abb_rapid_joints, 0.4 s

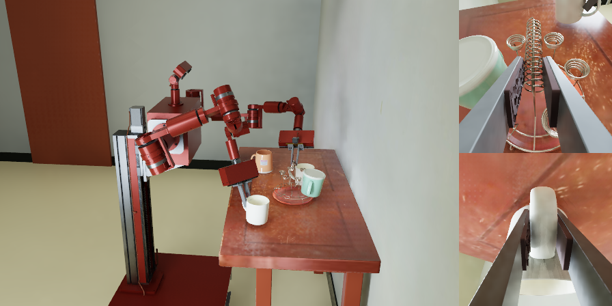R joints 22 96 -24 -96 94 83 -38, 392 -229 70, 31 -31 -90, 70 71 -1, 18. L joints -1 88 -12 -34 -132 73 74, 583 28 159, -8 -82 -56, -98 16 -8, 15. Torso joints 580. Base. Head 0 42. Camera 494 -1776 854, -11 93 -34, 99 11 0
T_ROB_R: MoveAbsJ [22.3,95.9,-23.9,-96.1,94.5,83.3,-38.3], vmax, fine, tool0;
T_ROB_R: g_MoveTo 17.9;
T_ROB_L: MoveAbsJ [-1.1,88.4,-11.7,-34.4,-131.5,73.0,73.9], vmax, fine, tool0;
T_ROB_L: g_MoveTo 14.8;
Set_torso [579.7];
Set_base [0.0,0.0,0.0];
Set_head [0.0,42.0];

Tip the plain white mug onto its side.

T_ROB_R: MoveAbsJ [22.0,76.9,-15.6,-87.6,108.7,83.4,-55.7], vmax, fine, tool0;
T_ROB_R: g_MoveTo 0.0;
T_ROB_L: g_MoveTo 0.0;
Set_base [0.0,-0.1,0.0];
